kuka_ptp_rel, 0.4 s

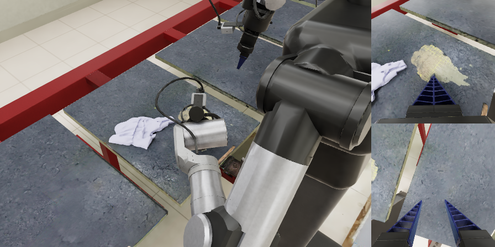R joints -44 -66 38 -114 -66 82 -63, 381 -248 80, 24 10 -97, 40 -92 1, 60. L joints -2 41 -30 -124 37 47 100, 319 65 13, 46 -59 -66, -79 -61 -1, 0. Camera -90 595 745, 45 -52 -73, -75 -66 0

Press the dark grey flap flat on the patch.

R: GRIP(60.2)
L: PTP_REL {A1 2.47, A2 6.33, A3 5.27, A4 -9.41, A5 4.32, A6 4.02, A7 -3.21}
L: GRIP(44.6)
